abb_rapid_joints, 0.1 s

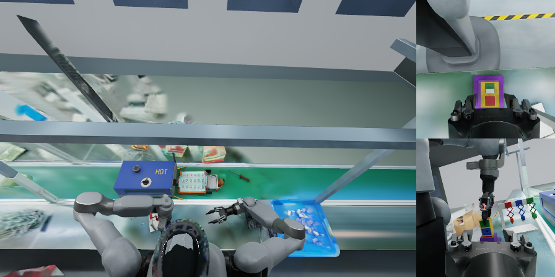R joints -23 37 -57 77 66 26 -77, 287 -84 160, -29 95 -5, 94 28 -22, 59. L joints -14 -36 85 -126 13 -15 73, 203 169 109, -26 2 -97, 2 100 1, 55. Camera -62 -48 1348, 66 -2 -75, 0 -100 3
T_ROB_R: MoveAbsJ [-23.4,36.8,-57.2,77.0,65.9,26.4,-76.5], vmax, fine, tool0;
T_ROB_R: g_MoveTo 59.3;
T_ROB_L: MoveAbsJ [-14.1,-36.2,84.7,-125.8,13.1,-15.1,72.5], vmax, fine, tool0;
T_ROB_L: g_MoveTo 55.0;

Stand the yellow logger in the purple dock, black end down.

T_ROB_R: g_MoveTo 60.7;
T_ROB_L: MoveAbsJ [-21.0,-35.3,83.6,-127.8,6.2,-16.2,75.4], vmax, fine, tool0;
T_ROB_L: g_MoveTo 56.5;
